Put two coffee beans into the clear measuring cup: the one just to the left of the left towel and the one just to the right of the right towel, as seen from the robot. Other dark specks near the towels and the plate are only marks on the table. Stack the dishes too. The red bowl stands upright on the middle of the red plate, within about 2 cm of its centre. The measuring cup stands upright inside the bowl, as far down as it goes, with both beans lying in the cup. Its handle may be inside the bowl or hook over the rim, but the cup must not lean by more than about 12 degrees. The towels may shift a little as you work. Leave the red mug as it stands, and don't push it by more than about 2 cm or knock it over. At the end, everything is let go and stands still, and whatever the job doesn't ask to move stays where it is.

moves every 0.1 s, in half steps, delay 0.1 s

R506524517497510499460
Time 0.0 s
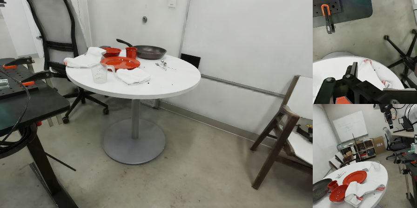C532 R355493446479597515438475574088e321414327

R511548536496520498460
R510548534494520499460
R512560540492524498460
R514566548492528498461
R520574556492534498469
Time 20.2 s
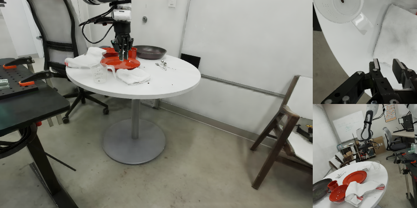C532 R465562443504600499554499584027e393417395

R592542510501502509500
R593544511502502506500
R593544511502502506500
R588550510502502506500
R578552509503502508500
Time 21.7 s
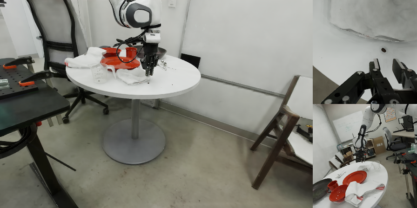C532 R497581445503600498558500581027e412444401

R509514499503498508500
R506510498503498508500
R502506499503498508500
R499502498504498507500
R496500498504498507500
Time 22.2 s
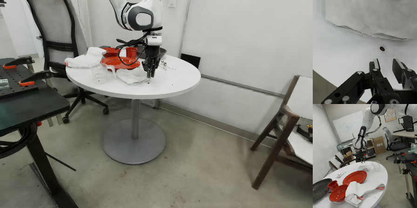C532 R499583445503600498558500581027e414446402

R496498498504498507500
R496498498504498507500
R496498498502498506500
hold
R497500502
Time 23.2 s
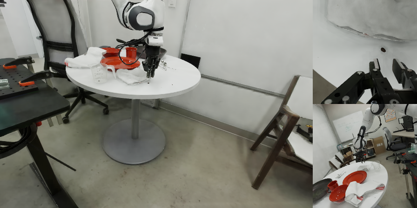C532 R498583445500600499558501582027e414447401

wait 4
R493508512
R486518523
R488516522
R492526517
R499530510
R504532507
R505530504
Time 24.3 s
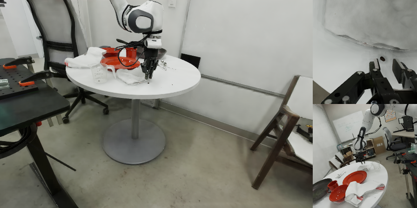C532 R496586447498600499557502582027e415449402

R505524504
R505518504
R505514504501502494500
R505510504501502494500
R505510504501502494500
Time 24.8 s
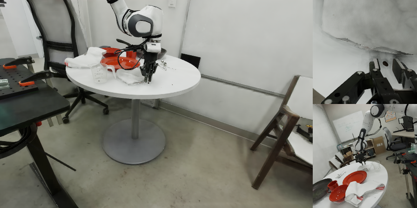C532 R495590447498600499557502582027e416452403

R505508504501502494500
R505508504501502494500
R505508504501502494500
R504510502501502494500
R504510502501502494500
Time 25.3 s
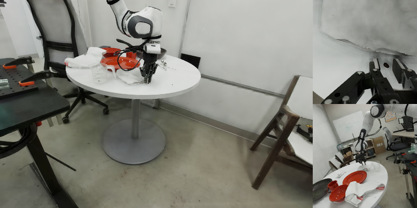C532 R495591447498600499557502582027e416452403

R505510504501502494500
R505510504
R504510502
R504510502
R504510502
R503510501
R502508499
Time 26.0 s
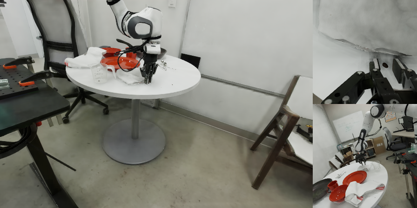C532 R496592448499600500557501582027e416453403

R500508500
R499508498
R499510498499502498473
R499510498499502498473
R498510497497502499476
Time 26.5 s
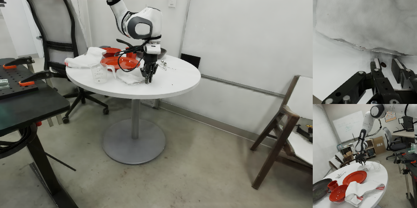C532 R496592448500600501557500582019e416453403

R495504492497502499486
R495504492497502499493
R495504492497502499493
R495504492497502499493
R495504492
R495504492
R495504492
R497486495497496499493
R499468498497492499493
R498428497497480499493
R496390498497468499493
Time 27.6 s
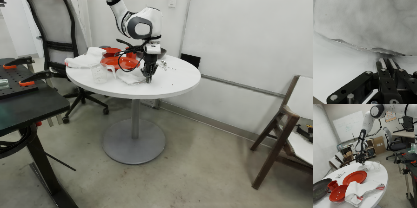C532 R497591449500600501556499583007e415452403

R471360492496458500493
R440344484495452503493
R408368479495452503493
R388396470495456503493
R379422464495460503493
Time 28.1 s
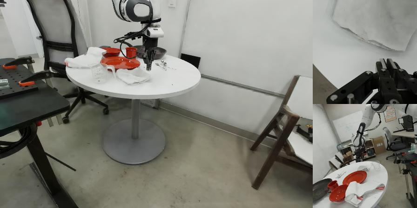C532 R494573451502600501536498593007e410439401

R379440464497460502493
R382446465498460501493
R386450467499462498493
R388452467499462498493
R387456469499462498493
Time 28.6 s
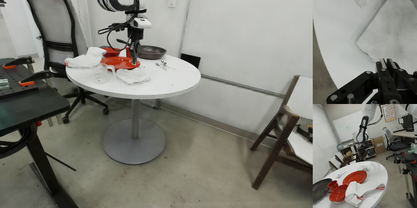C532 R475567448499600500516500599007e401426397

R389458469501462497493
R389462469500462496493
R391466468500460496493
R392470470500462496493
R395476470500464496493
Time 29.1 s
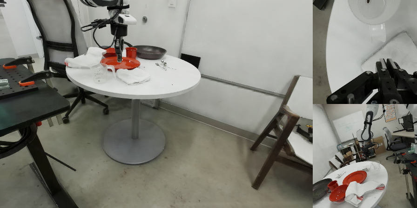C532 R456565445499600500495500600007e393417394

R405480471500466496493
R418482472500470496493
R433482477500474496493
R452480481500480496493
R461484485500484496493
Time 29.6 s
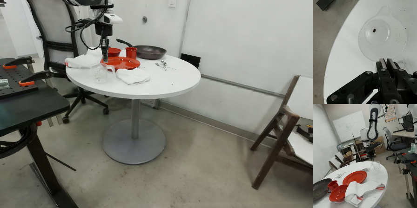C532 R439566442498600500479499598007e387412392

R471486488500488496493
R475488490500490496493
R476488492500492496493
R477488494500492496493
R480488494500494496493
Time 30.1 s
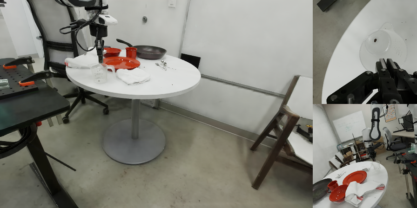C532 R435567441498600500477499597007e386412392

R480488494500494496493
R484486494498496494493
R490484495498496494493
R494482494498496494493
R498480494
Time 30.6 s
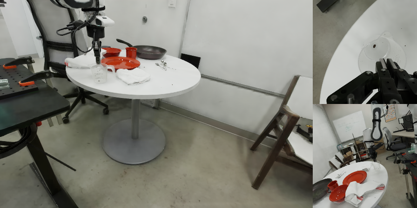C532 R432568441498600501475499597007e386412392

R500480493
R501480494
R500482496
R498484497
R498490497
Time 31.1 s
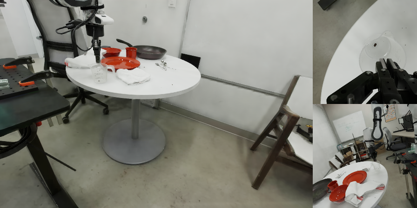C532 R432567441500600500474500597007e385411392

R498496497
hold
R500504500
R501504502
R501504502
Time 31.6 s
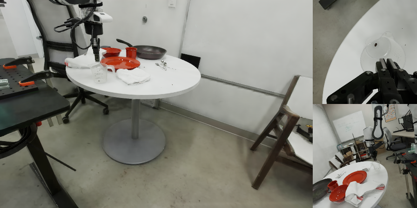C532 R432565440501600500474500597007e383410391

R501504502
R501504502
R501504502
R501504502
R501504502
R501504502
R501504502
R502504503
R504502502
R504502502
R504500502
hold
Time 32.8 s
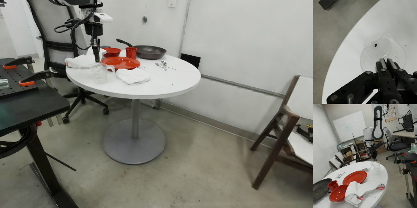C532 R432566440501600500474500597007e383410391

hold
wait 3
R499516498
R501532497
R502552499
R502568503
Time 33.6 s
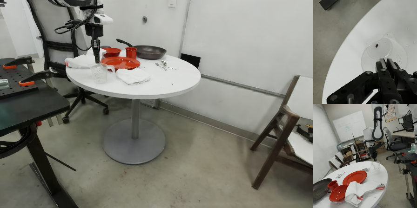C532 R432568440500600499474501596007e385411392

R503570508
R501568509
R502554511
R504540509
R504522509
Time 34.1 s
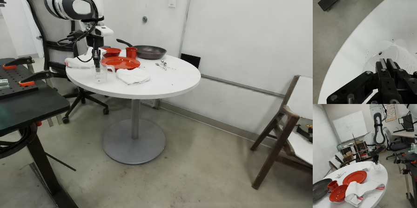C532 R432579439500600499474501596007e392417398

R505512508
R504504507503502498514
R503500508503502498507
R502498506503502498506
R502498506
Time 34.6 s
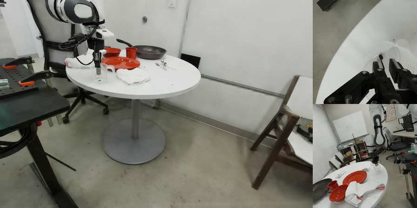C532 R432581440500600499474501597015e393419399

R500484504
R498472501
R497438499
R496406500
R492372505504494502500
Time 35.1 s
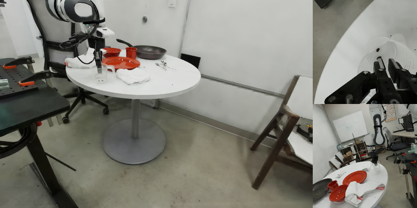C532 R433579442501600501474500597014e392418398

R487346506505488504500
R486370526508482505500
R485404543509478503500
R481440560510478505500
R482472571510478508515
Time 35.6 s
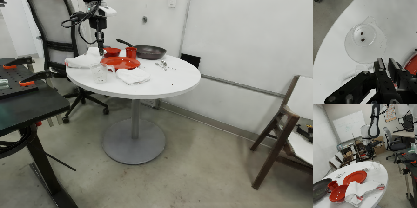C532 R434557451501600507467493594014e382409390

R491490582510478508515
R498498589512478507512
R500504567508482509500
R501508571508482509500
R502510577510482508500
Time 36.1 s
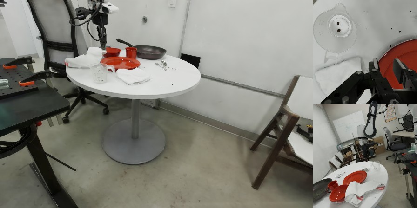C532 R433556464500599513458488590029e383410392

R502508592513480508500
R499506572510484508500
R501508578510484508500
R501508583510482508500
R502506594512480507500
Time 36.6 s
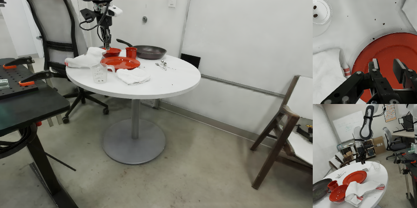C532 R434557478497598519451482585029e389415396

R498506575508482509500
R499506579508482509500
R499506584510482508500
R501506597513480508500
R500504577510484508500
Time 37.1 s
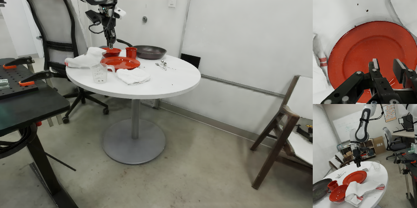C532 R435558493493597525443476578029e395422401

R500506581510482508500
R502506584510480508500
R501504597512478507500
R501504578509482506500
R500504581510482508500
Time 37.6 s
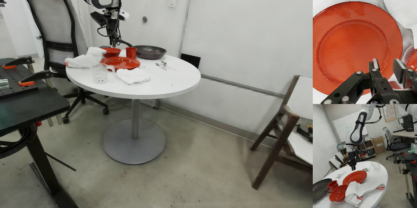C532 R435559508489595530436471571029e400429405

R501506585512482507500
R504504598514478507500
R502504577512482507500
R502510580509482506500
R502516577509484506500
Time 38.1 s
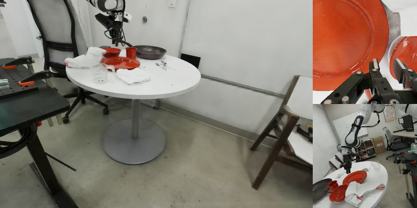C532 R436560520486593534431466564029e403437410

R501516578509484506500
R500516574509484506500
R501512557508486505500
R501514542505490504500
R499516532504492502500
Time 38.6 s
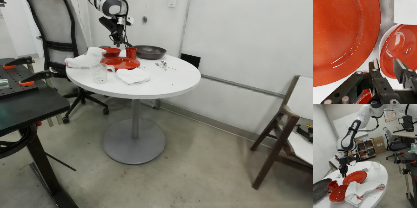C532 R435564532482591537428462558029e405446415

R497516525502494503500
R498514523501494502500
R500512519501494502500
R502512518
R503512515
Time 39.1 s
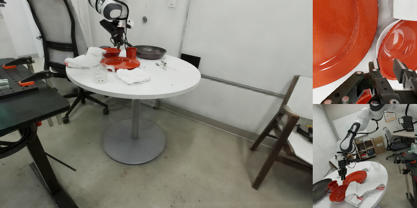C532 R434567536481590538428460557029e405451418

R501512513
R501508509
R503502505
R504498502
R506496501
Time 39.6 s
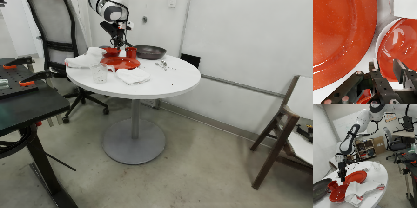C532 R434569538480590539428460557029e405454419

R506496498
R504498500
R504498500
hold
hold
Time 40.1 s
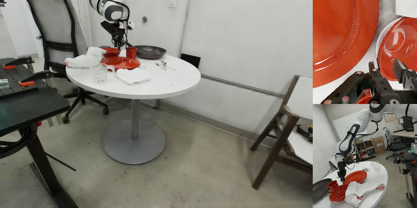C532 R435569538480590538427461556029e405454420

hold
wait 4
R498516511
R496528519
R494538528
R494542528
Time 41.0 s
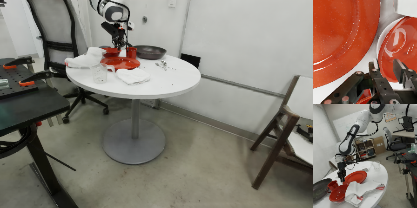C532 R435571539480591537426461555029e405456421

R494538523
R498530518
R500524514
R503516512
R501516509
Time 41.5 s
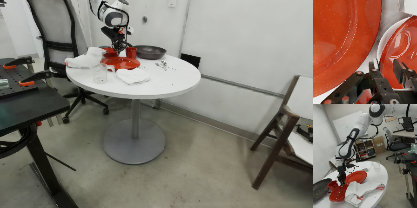C532 R433577542479591537427461555029e404462424

R498516508
R496518505
R498512504
R500508504
R503502505
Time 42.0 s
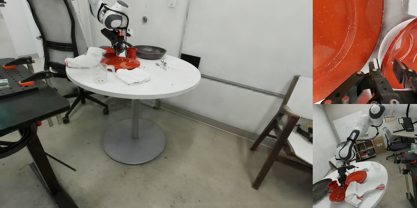C532 R432580542479591537427460555029e404464425

R505500504
R505500504
R502500503
R502502503
R502502503
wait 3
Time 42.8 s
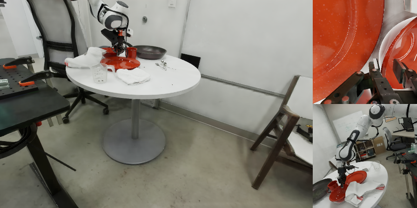C532 R432580543479590537427460555029e404464425

hold
hold
R500498500500500500472
R500498500500500500472
R500498500500500500475
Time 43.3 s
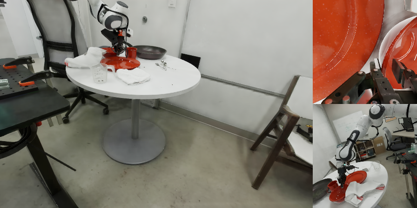C532 R432580543480590538427460555021e404464425

R499498498500500500485
R499496498500500500493
R500496500500500500495
R501488509500500500495
R505480518500500500495
R507458529
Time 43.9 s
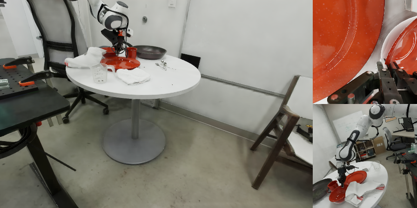C532 R432580543480590538427460555005e404464425

R509440532
R506406517
R506376501
R516382466495502503495
R522398435493502504495
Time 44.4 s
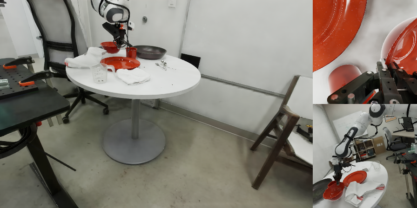C532 R435565550481589541426460554005e402460425

R524426413492502505495
R526460393492500505495
R524480387492498505495
R520492384494496506495
R521496386496496505495
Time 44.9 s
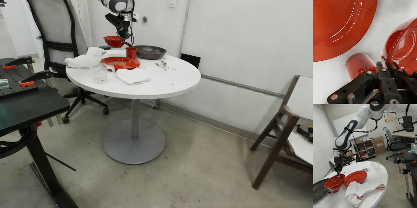C532 R444558538482590539427461556005e404450418

R522494390498496504495
R522492395
R522490398
R523490399
R523488399
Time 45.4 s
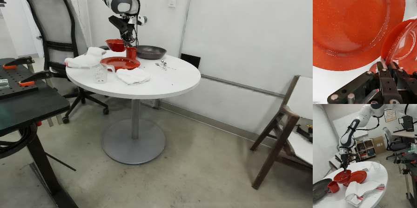C532 R452560520481591538427461556005e409445409

R522494402
R523500404
R522506409
R513524427
R504536447
